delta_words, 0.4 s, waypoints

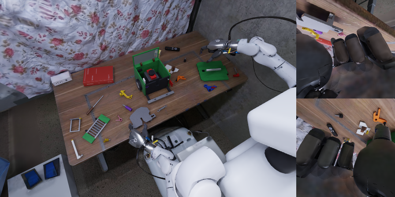R 396 723 762, -8 98 15, 45 17 -88, 63, tips -71 -126 234, -71 -203 233, -25 -142 141, -5 -144 132, 11 -151 128. L -68 917 330, 0 74 67, -100 2 -3, 80, tips -81 120 217, -85 215 220, -35 149 126, -22 154 116, -3 163 109. Camera 963, 0 86 51, 100 0 0

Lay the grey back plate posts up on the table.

R right 0 tipaway 0 close 1t500501500i500500500 L left 6 down 27 away 18 tipaway 0 open 2i500500500
